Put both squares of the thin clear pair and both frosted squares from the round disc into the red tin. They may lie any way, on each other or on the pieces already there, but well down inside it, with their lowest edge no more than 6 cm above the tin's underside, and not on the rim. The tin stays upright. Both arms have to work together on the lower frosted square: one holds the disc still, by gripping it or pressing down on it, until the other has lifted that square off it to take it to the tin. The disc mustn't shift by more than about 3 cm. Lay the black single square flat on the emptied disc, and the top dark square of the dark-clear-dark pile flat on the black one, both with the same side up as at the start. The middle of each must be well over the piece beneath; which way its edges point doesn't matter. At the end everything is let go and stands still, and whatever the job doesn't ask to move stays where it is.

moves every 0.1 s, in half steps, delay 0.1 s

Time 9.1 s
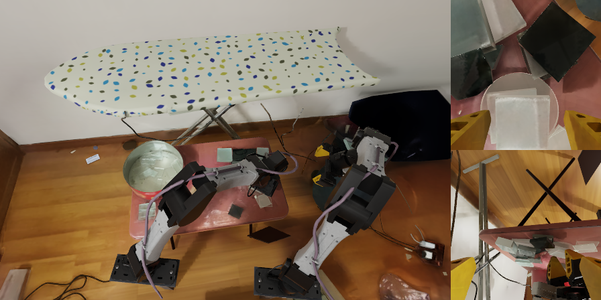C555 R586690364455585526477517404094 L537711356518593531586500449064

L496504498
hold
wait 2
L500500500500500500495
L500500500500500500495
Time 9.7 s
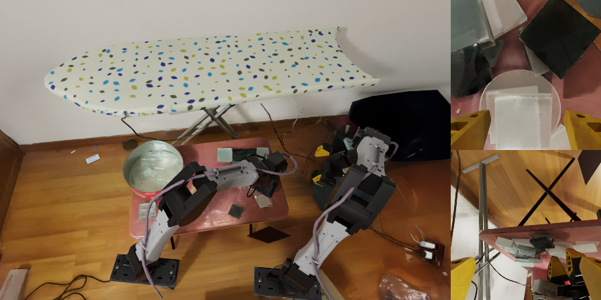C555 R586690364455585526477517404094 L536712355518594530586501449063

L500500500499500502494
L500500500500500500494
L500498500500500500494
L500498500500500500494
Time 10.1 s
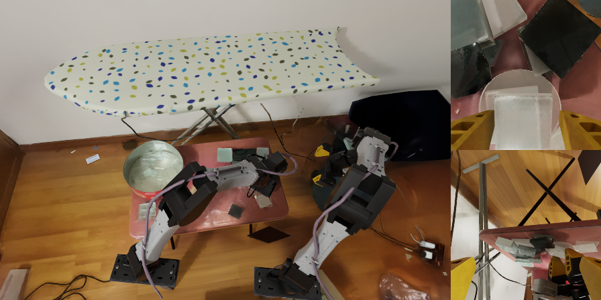C555 R586690364455585526477517404094 L536712355517594530586501449055

L500498500500500500494
L500498500500500500494
L500498500500500500494
L502498501500500500495
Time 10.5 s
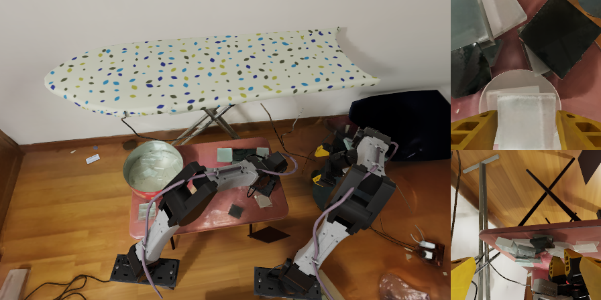C555 R586690364455585526477517404094 L536712355517594530586501449050

L502498501500500500495
L504480502504500497507
L506464505505500494500
L508442506508500488500
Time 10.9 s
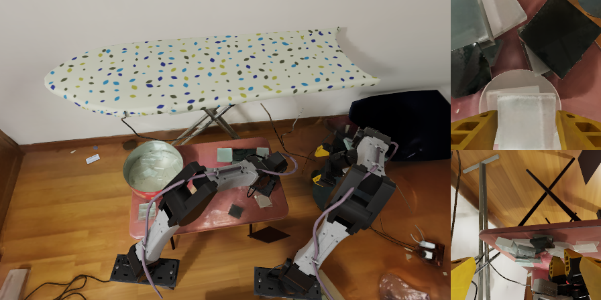C555 R586690364455585526477517404094 L536712355517594530586501449050

L511420510512500486500
L495390509512498486500
L479362510509498487500
L462364512512498486500
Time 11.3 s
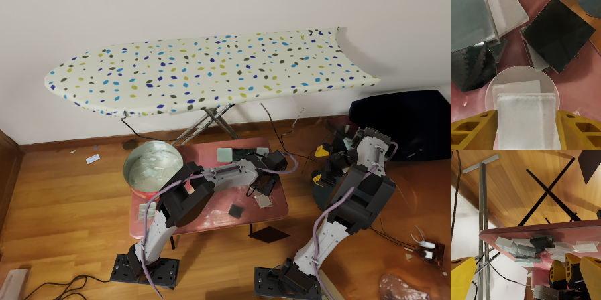C555 R586690364455585526477517404094 L535708354517594530586501449050

L450378519513496484500
L432398519511496488500
L444436509505498494500
L440456503504498497500
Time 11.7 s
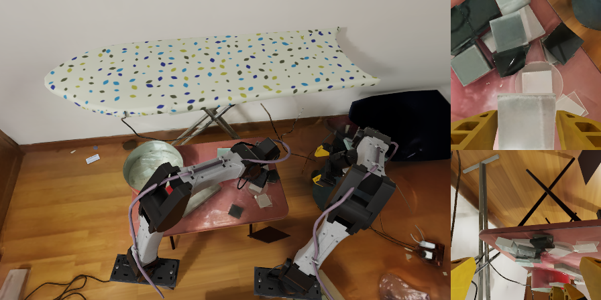C555 R586690364455585526477517404094 L527692356521592534587498451050

L430464500
L412460500504498497500
L436454506507498495500
L439456505508498493500
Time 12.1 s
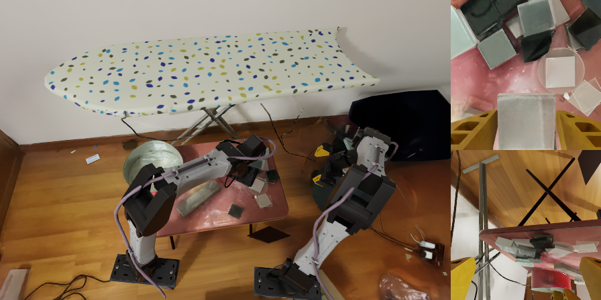C555 R586690364455585526477517404094 L516691356518593533588499453050

L430466500506500496500
L414468501506498496500
L438466507507498495500
L439464505509500496500
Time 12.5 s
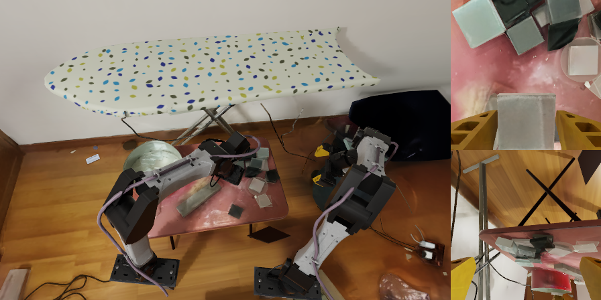C555 R586690364455585526477517404094 L504689356517593533590499456050

L434468502507500495500
L416470502506500496500
L440468503507500495500
L440470499506502496500
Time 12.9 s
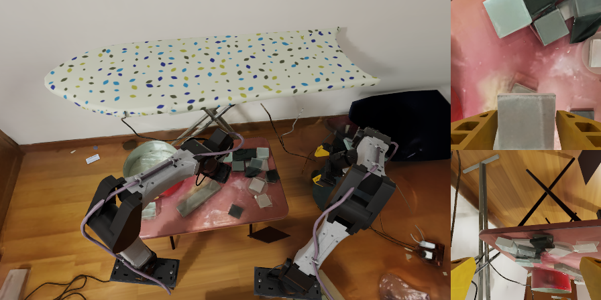C555 R586690364455585526477517404094 L493687356517592534591499458050

L432476497
L414476497505500498500
L438476498506502496500
L441476497505502498500
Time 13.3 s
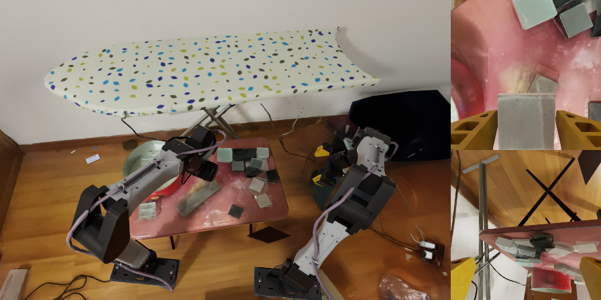C555 R586690364455585526477517404094 L481685356516592535592499460050

L434480498
L416482497505500498500
L441480497507502499500
L444480496505504498500
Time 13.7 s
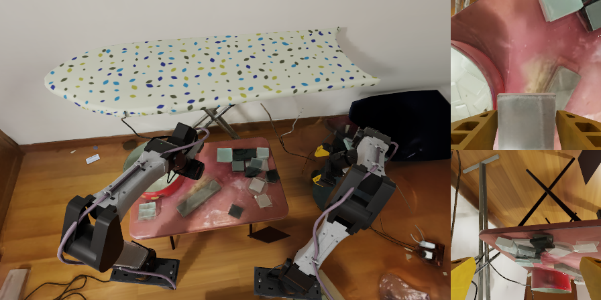C555 R586690364455585526477517404094 L470684357515592535593499463050

L436482499505504498500
L415484499
L443484498507504499500
L447484498505506498500
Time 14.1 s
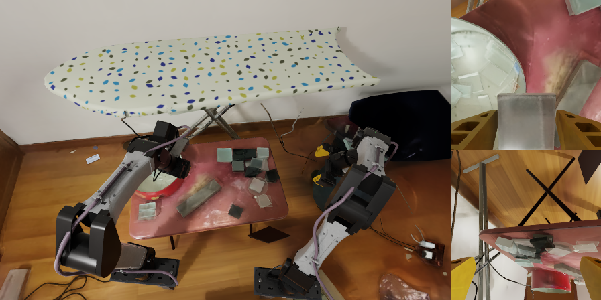C555 R586690364455585526477517404094 L458683357514592535594499466050

L440488499505506498500
L419488504505502498500
L445486501507504499500
L451498504507506499500
